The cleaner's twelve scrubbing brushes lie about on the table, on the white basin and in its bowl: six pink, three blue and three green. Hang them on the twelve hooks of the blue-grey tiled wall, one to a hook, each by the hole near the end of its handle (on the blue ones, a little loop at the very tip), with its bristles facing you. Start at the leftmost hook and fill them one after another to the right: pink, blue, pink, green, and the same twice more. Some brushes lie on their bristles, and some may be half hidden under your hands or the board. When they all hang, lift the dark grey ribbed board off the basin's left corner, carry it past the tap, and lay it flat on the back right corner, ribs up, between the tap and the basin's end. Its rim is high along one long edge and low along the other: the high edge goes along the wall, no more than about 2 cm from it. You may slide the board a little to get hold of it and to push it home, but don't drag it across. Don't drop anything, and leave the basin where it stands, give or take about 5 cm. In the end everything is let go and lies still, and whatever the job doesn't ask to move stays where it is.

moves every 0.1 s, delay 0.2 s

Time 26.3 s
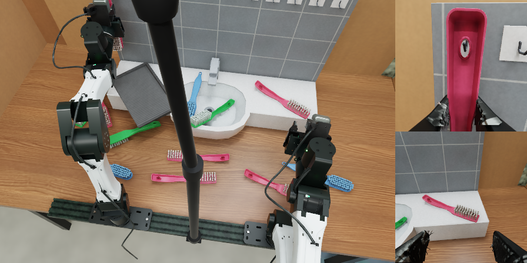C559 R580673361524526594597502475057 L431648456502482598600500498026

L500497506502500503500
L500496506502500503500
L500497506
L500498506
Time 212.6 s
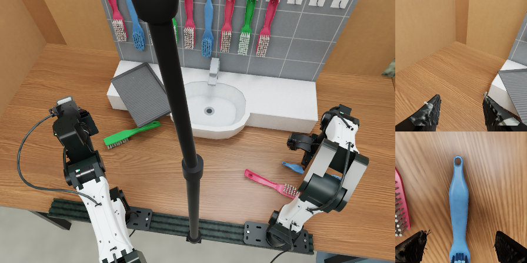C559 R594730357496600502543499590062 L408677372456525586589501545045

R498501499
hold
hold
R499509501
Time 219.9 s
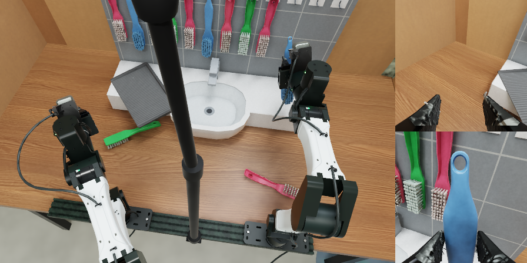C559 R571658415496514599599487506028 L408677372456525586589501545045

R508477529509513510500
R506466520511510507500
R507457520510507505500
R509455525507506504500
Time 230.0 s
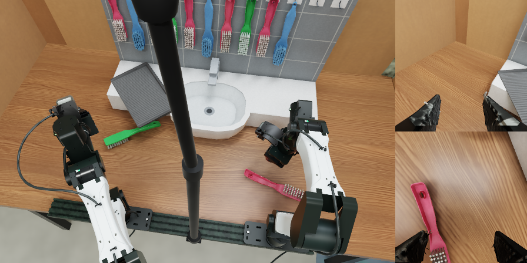C559 R562716359486596524560489579059 L408677372456525586589501545045

R497521477491491494500
R498514483494493496500
R498512485494494497500
R498512486495494497500
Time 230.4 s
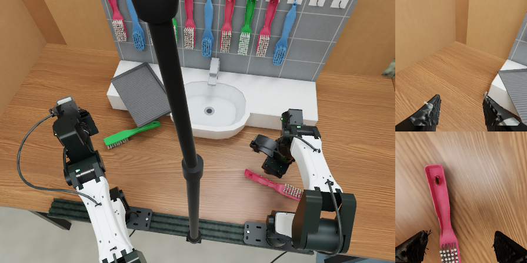C559 R561724352490599513553494585059 L408677372456525586589501545045

R497512486494495497500
R498511487495495497500
R498510489495495498500
R498510489496496498500
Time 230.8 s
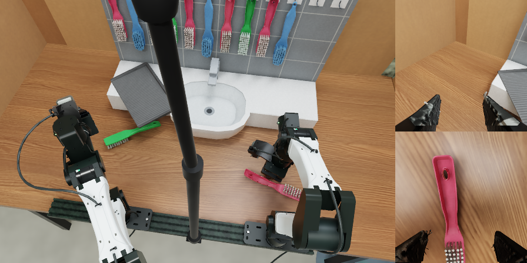C559 R560727349492599508550496587059 L408677372456525586589501545045

R497509490496495498500
R498508490496496498500
R498506493497496499500
R498505494498497499500
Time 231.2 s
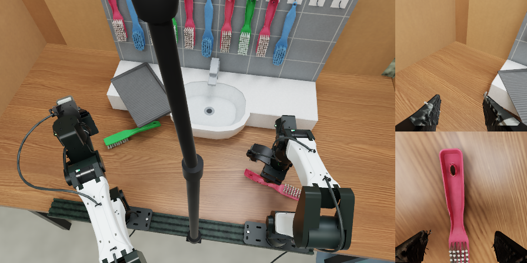C559 R560730347494600505548499588059 L408677372456525586589501545045

R498503495499497500500
R498503495
R498502495
R498502496
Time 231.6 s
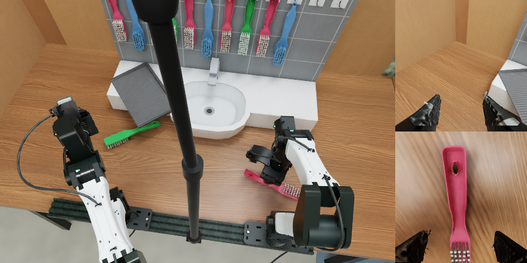C559 R560730346495600503547500588059 L408677372456525586589501545045

R498501497
R499500498
hold
hold
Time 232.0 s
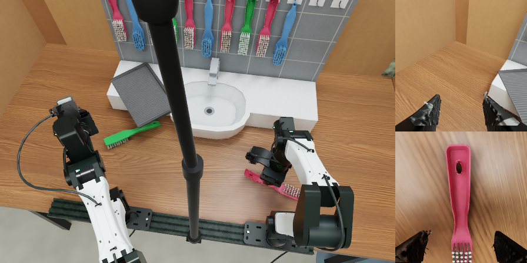C559 R560731345495600502545500589059 L408677372456525586589501545045

hold
hold
hold
hold
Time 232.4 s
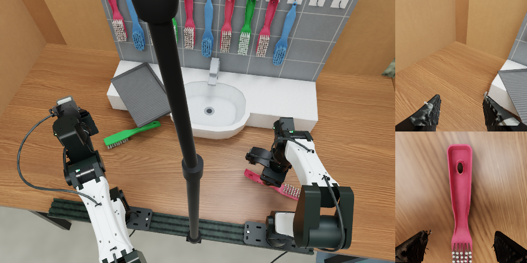C559 R560731345495600503545500589059 L408677372456525586589501545045

hold
R497513501
R495523502500499502500
R494528501
R495523499498500503500
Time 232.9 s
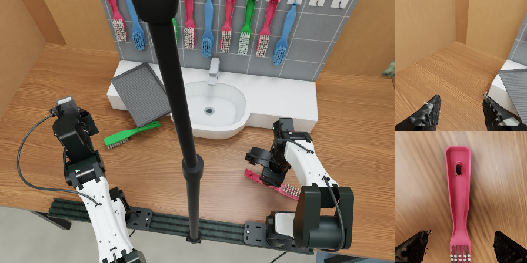C559 R559733346495600505544498590059 L408677372456525586589501545045

R495519499498500503500
R495517499
R495516499
R496514498497500502500
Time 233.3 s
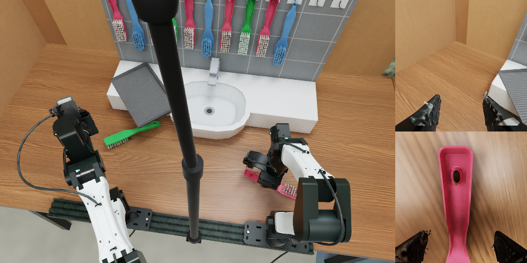C559 R559740346494600506543498590059 L408677372456525586589501545045

R496512499
R496512499
R496512499
R496512499
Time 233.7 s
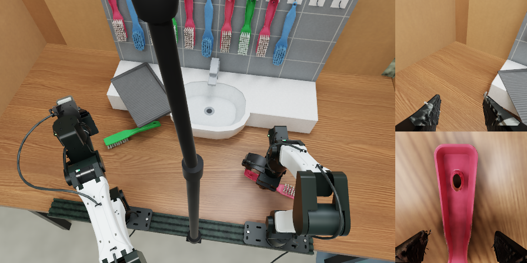C559 R558744347494600505543498590059 L408677372456525586589501545045

R497509499
R497506498
R497504499
R497503499499502502495
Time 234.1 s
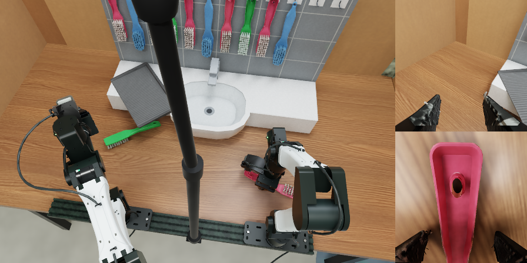C559 R558746346494600504542499591059 L408677372456525586589501545045

R497503499499502502495
R497503499499501502492
R498502500499501501492
R499501500499501501492
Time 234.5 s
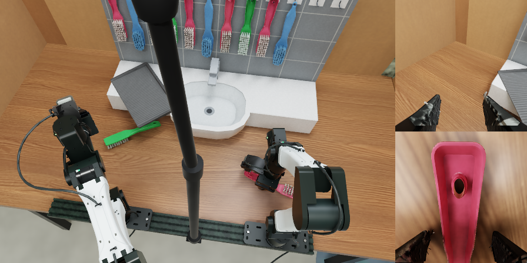C559 R558747346493600504542499591054 L408677372456525586589501545045

R499501500499501500492
R499501500499501500492
R500501500499500500492
R500501499499500500492
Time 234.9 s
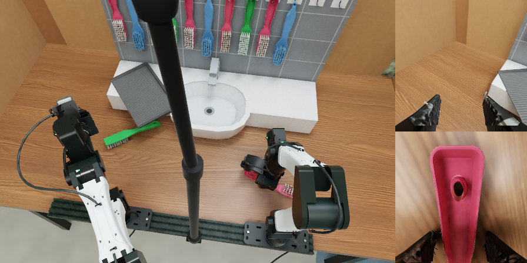C559 R557747346492600504543500590042 L408677372456525586589501545045

R500501499499500500492
R500501499499500500492
R500501499499500500492
R500501498500500500492
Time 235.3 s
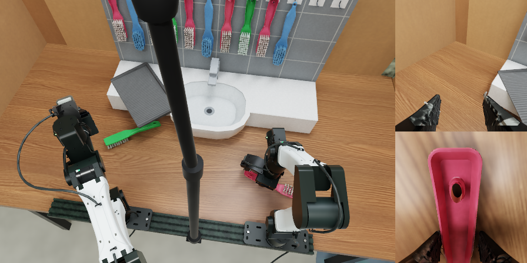C559 R557747347492600504544500590030 L408677372456525586589501545045

R500501498500500500492
R500501498499500500495
R500501498499500500495
R500501498499500500506
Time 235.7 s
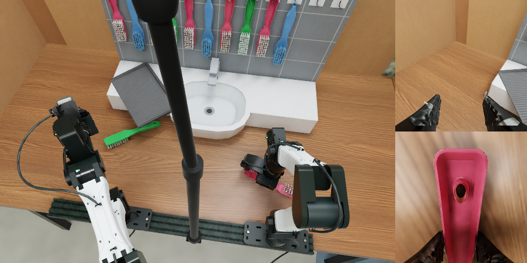C559 R557747347492600504544500590026 L408677372456525586589501545045

hold
hold
hold
hold
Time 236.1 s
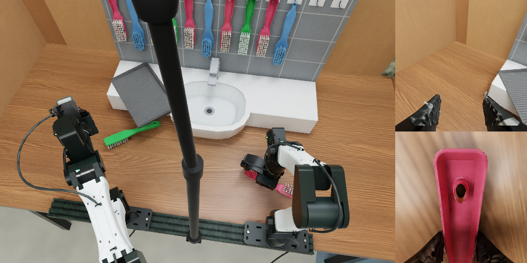C559 R557747347492600504544500590026 L408677372456525586589501545045

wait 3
R500487499
R501473500500500500500
R503456515508504503500
R506443539520508505500
R509442547524511508500
R511448544523513509500
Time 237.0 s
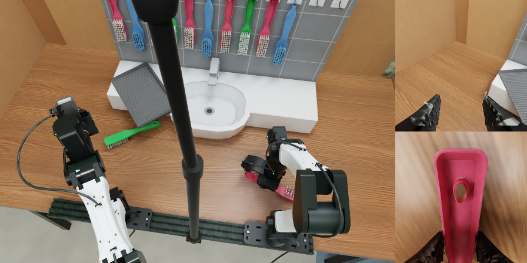C559 R557741345491600501545504589026 L408677372456525586589501545045

R510452542522513510500
R509451541523514510500
R510449543524514510500
R511446543525514511500
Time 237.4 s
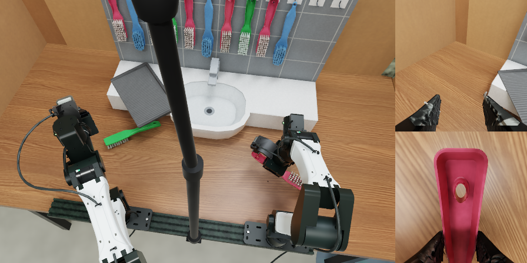C559 R560727356484596522557491582026 L408677372456525586589501545045

R511445543525515511500
R511445541524515511500
R511444540524515511500
R512443539524515511500
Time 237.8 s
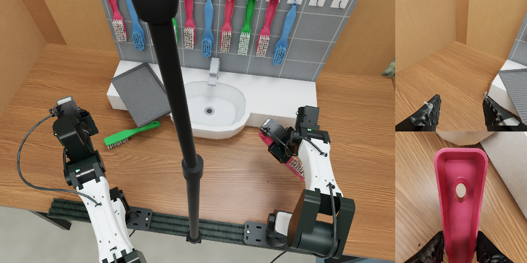C559 R564716369479587544569481570026 L408677372456525586589501545045

R512441537523515511500
R512440536523515511500
R513439536523516511500
R514440534523516512500
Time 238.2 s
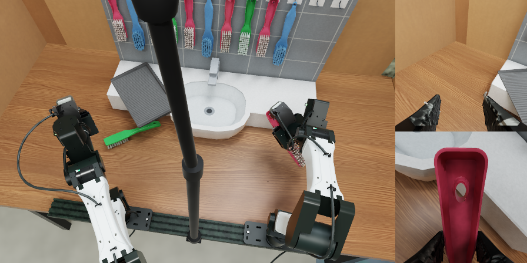C559 R567704381478573564580476554026 L408677372456525586589501545045

R515440533522517512500
R516441532521517512500
R517443533521517512500
R519445533520518512500
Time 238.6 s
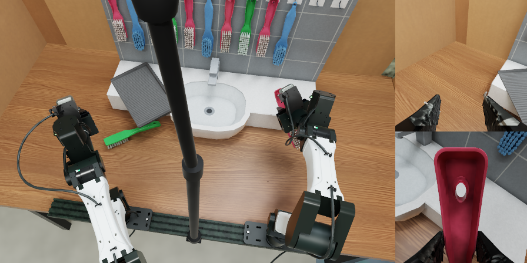C559 R571690392482554582590475537026 L408677372456525586589501545045

R519447533519518512500
R518446533519518512500
R518444532520518512500
R519444531520519512500
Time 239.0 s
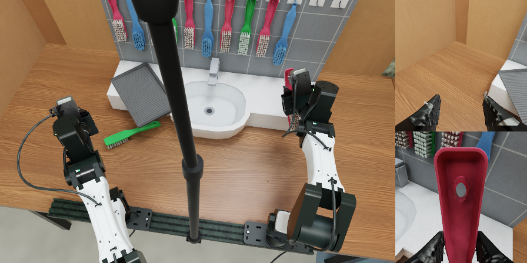C559 R575677403489534593596480519026 L408677372456525586589501545045

R521443531521519512500
R522443531521520512500
R526440535519519511500
R529436539517518510500
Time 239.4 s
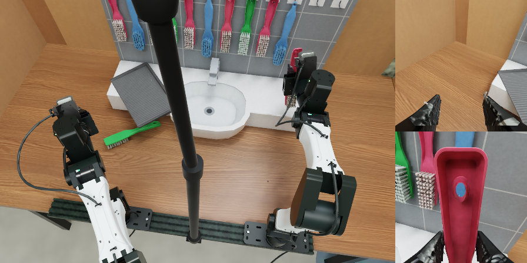C559 R578665414499515599599490503026 L408677372456525586589501545045

R530438536514516506500
R528443529511513503500
R520456514508509502500
R514467504507507501500
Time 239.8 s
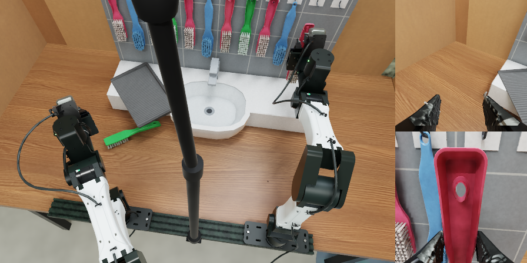C559 R585653428511504599599499489026 L408677372456525586589501545045

R511474498506505500500
R510476497505505500500
R510476497505505499500
R510474496506505499500
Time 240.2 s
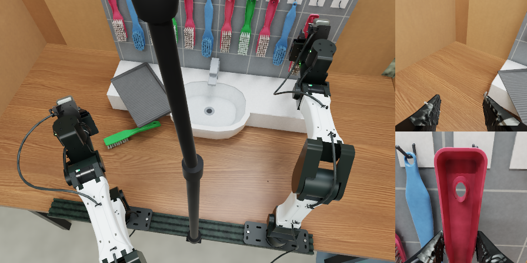C559 R587650431514503599599500486026 L408677372456525586589501545045

R509478499505504499500
R508484502503503500500
R507489505
R506496505
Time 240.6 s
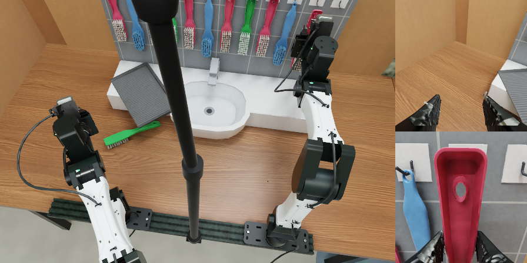C559 R588645431516499599599500484026 L408677372456525586589501545045

R504502503
R503502501
R503500500
R503500500
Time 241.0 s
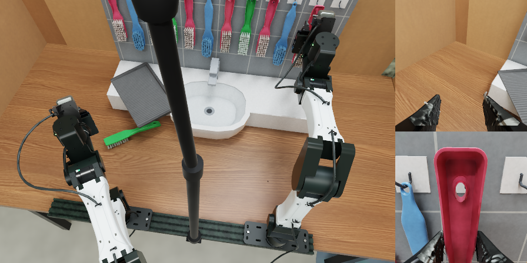C559 R589643432517498599599501483026 L408677372456525586589501545045

R503499500
R503499500
R502500500
hold
hold
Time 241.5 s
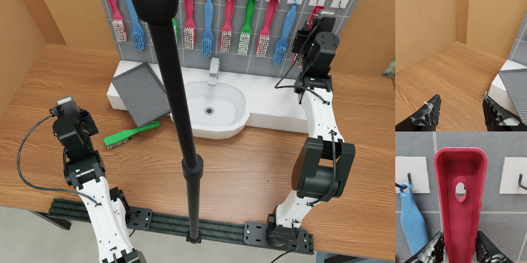C559 R589643432517498599599501483026 L408677372456525586589501545045

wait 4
R500500503501500502500
R501501506501500505500
R501500506501500506500
R501498507502500505500
R501496507502500504500
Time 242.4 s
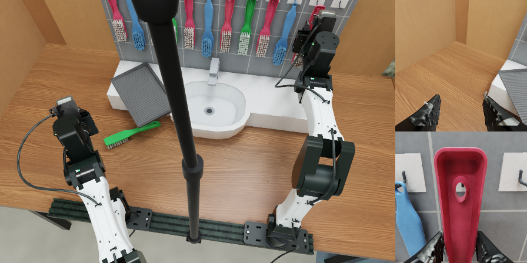C559 R590644433518499598598503483026 L408677372456525586589501545045

R501496506502500503500
R501498506
R501499506
R501499506
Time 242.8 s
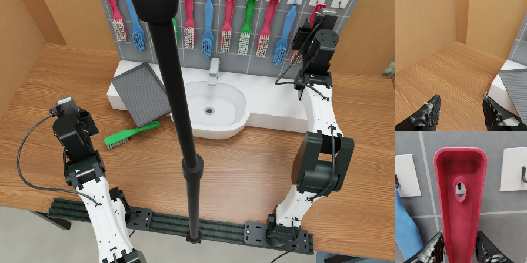C559 R590644436518499598598507482026 L408677372456525586589501545045

R500500500500500500500
R500500500
hold
hold
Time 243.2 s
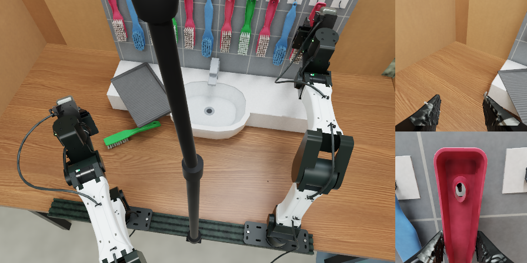C559 R590644437517498598598508483026 L408677372456525586589501545045

R500500502
R501501504
R501502507
R500504508
R498504508
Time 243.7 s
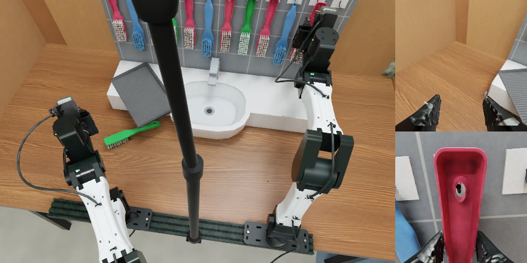C559 R591644437518498598598508482026 L408677372456525586589501545045

R498504508500499500500
R499503506
R499501504
R498500502
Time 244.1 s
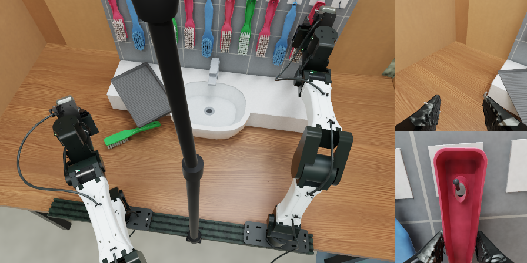C559 R591645440518499598598508482026 L408677372456525586589501545045

R498500502
R498500502
R498500501
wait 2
R499500501500500500518
R499500500500500500518
R499500500500500500510
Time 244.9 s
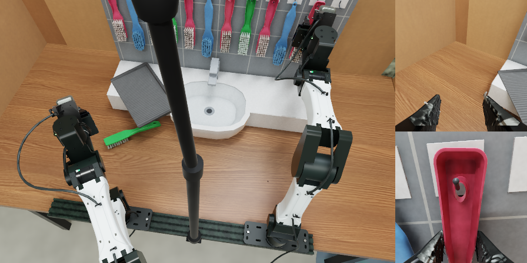C559 R591645440518499598598508482030 L408677372456525586589501545045

hold
hold
hold
hold
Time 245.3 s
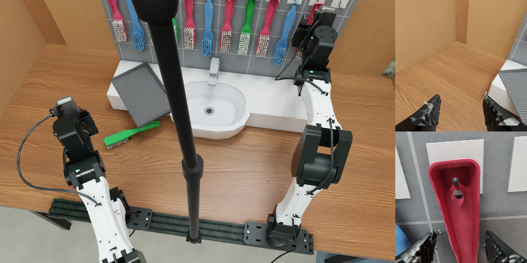C559 R591645440518499598598508482043 L408677372456525586589501545045

hold
hold
hold
hold
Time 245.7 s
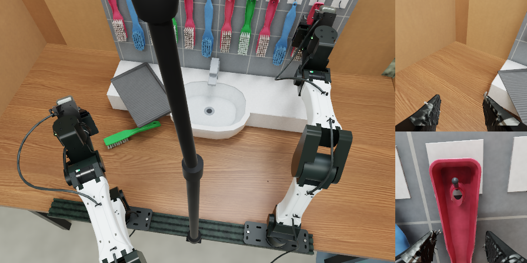C559 R591645440518499598598508482043 L408677372456525586589501545045

hold
hold
hold
R498500488 L501507502498504501524
R496500477 L502514504495508501524
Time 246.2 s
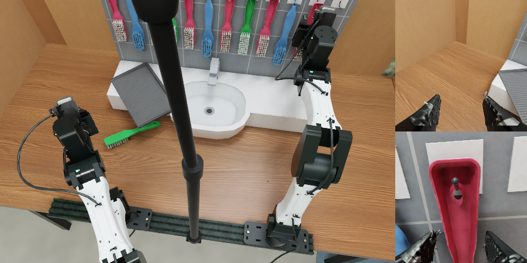C559 R591645440518499598598508482043 L408677372456525586589501545045

R491502463500497503500 L504522507492514502511
R488495453502495505500 L508528510490519502500
R489490458504494505500 L510526510491519502500
R487492459504492508500 L513525511491522503500
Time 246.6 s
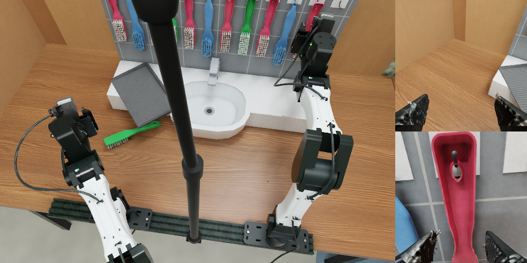C559 R590649435518501598598509482043 L407680372460529587591504541069

R485501458503489510500 L513525510491524503500
R488505468501490509500 L512521508493520503500
R487503468502489511500 L513521507493521503500
R484504465503487513500 L514521506491523503500
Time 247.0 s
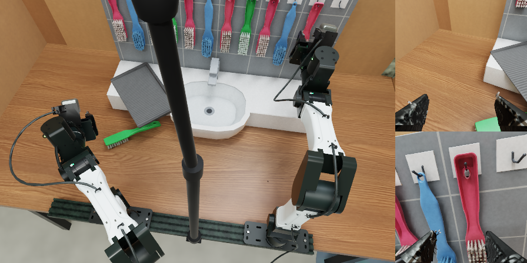C559 R586646423511498599598517489043 L408687375475537589597509524069

R481506459503485515500 L512524506489525503500
R479504457503483516500 L511516507491527505500
R478505456503482517500 L509503508495528507500
R477507457502482517500 L509498508496529508500
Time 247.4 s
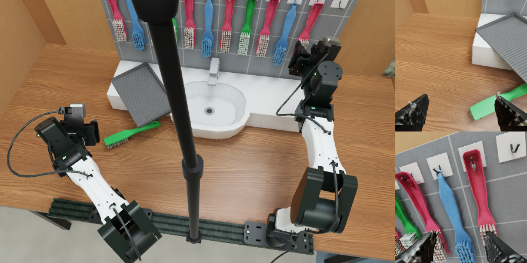C559 R582647413501494600596529501043 L411698376493550586600508503069

R476510458501482518500 L508498507496529508500
R476510458501482518500 L506496507497528509500
R477510457501482518500 L504497507498528509500
R477511458501482517500 L503498507498528509500
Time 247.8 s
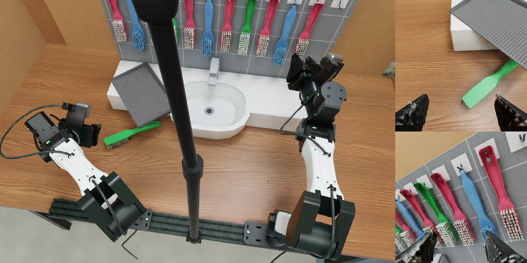C559 R576648401487488598588544517043 L413703377515562577597507476069

R477512458501481517500 L502499507497527508500
R478514459500481518500 L501500508497527508500
R478516459499481518500 L501501508498527508500
R478516459498481518500 L502503508497527508500
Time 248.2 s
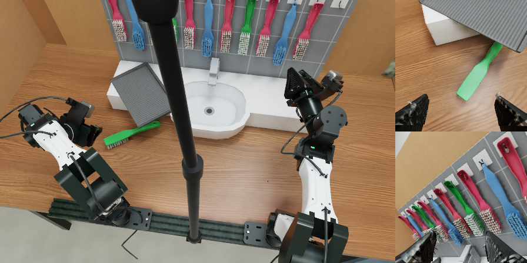C559 R569648388475478594576556534043 L414705377532570564587504452069

R478516459497482518500 L501505506496527508500
R478516460497482518500 L500507506495526508500
R479516461498482518500 L499512505494526508500
R481518462497482518500 L500517505493526507500
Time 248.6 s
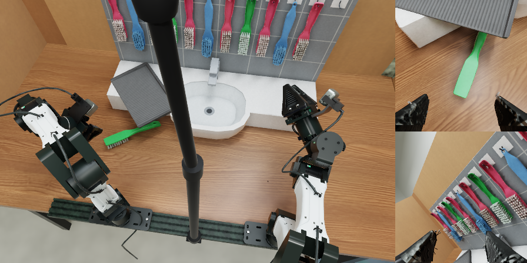C559 R562649375463468587559565548043 L415707378544576547572502430069

R485519468495484517500 L499528504495521506500
R487517475494487514500 L498534503498515505500
R490516481494489512500 L499533501499510503500
R493514485496492509500 L503531497497507501500
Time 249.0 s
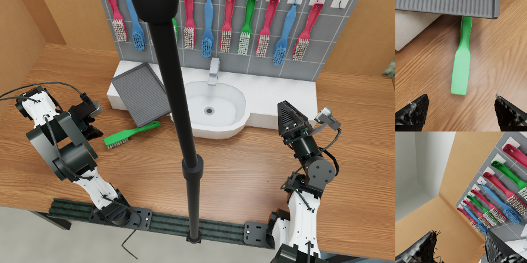C559 R556650363455459579539570559043 L414714380549582530553499415069

R496513490496494506500 L505523496497505499500
R497513492496496505500 L505520497498504499500
R497513493496496504500 L504518498499502498500
R497512492497497504500 L505519497498502498500
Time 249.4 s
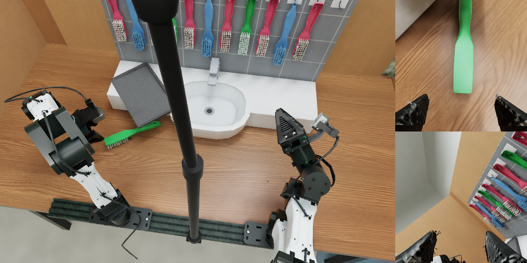C559 R553651358452455575528573562043 L414722380548583526548500412069

R497511493498497503500 L506517497498501498500
R498512494497498503500 L505515497
R498512495497498502500 L505514497498501497500
R498512495497498502500 L505514497498501497500
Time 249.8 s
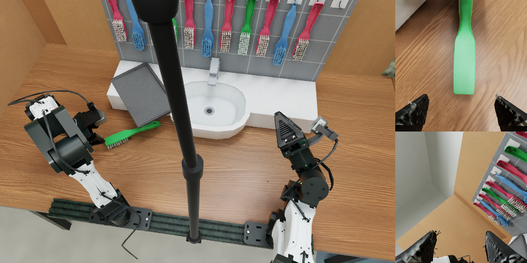C559 R552651356451453573524574563043 L413726380548584526547500412069

R498513496497498502500 L505514498499501497500
R499512496 L505511497
R500511497 L505508497
R500511498 L505506498
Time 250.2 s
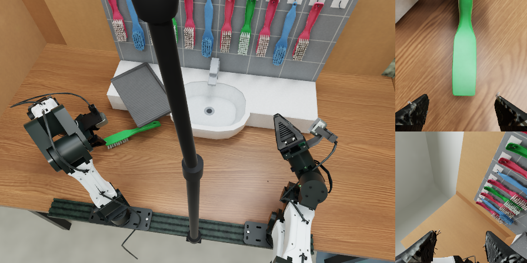C559 R551652355451452573521575563043 L413729380548584526547500412069

R499511499 L505505498
R500511499 L505505498
R500511499 L504504499
R500509500 L503501500
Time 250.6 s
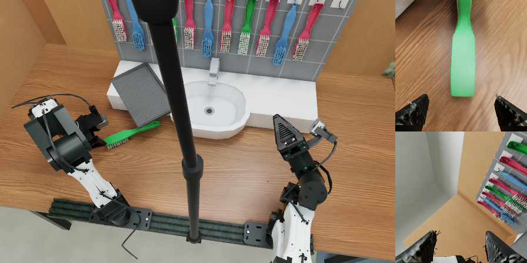C559 R551652354450452572519575563043 L414730379549584525547499412069

R500505500 L502500501
R500503500 L502499501
L502499501
hold
